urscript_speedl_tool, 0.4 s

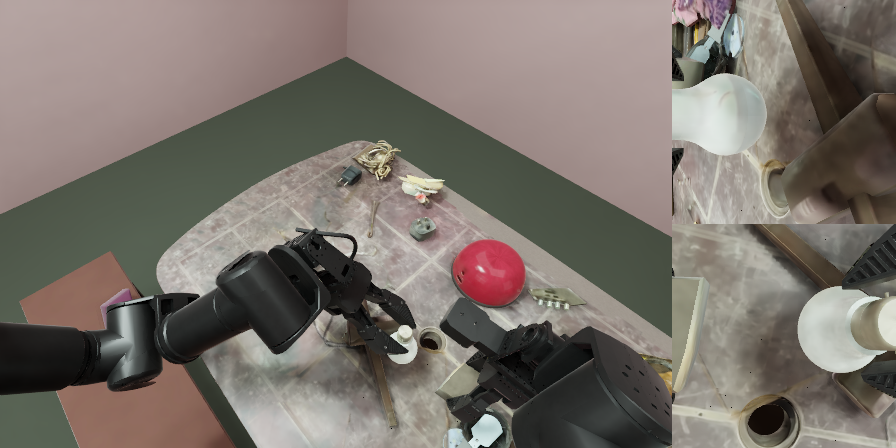R 223 677 180, -17 98 12, 59 1 81, 69. L 120 630 250, 71 62 -32, 40 0 91, 42. Camera 758, 0 78 62, 100 0 0

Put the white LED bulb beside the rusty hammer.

speedl(in_tool([0.000, 0.000, 0.000, 0.00, 0.00, 0.00]), a=5) # right
rq_move(187) # right
speedl(in_tool([0.061, 0.008, 0.042, -0.02, 0.00, -0.01]), a=5) # left
rq_move(255) # left
